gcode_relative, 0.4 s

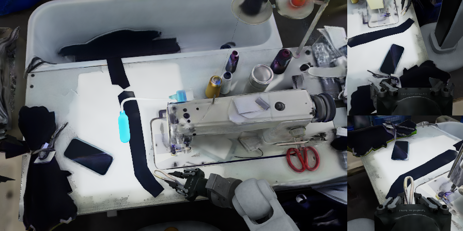R 276 -7 52, 38 67 -64, 87 -49 0, 23. L 331 373 216, -7 -41 -91, -98 18 0, 89. Camera 90 -1 1075, 35 -4 -94, -11 -99 0

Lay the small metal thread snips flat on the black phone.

T1 G91 G1 X-4.4 Y7.6 Z3.9 A2.0 B-1.1 C1.3 S6.2
T2 G91 G1 X0.0 Y0.0 Z0.0 A0.0 B0.0 C0.0 S89.2
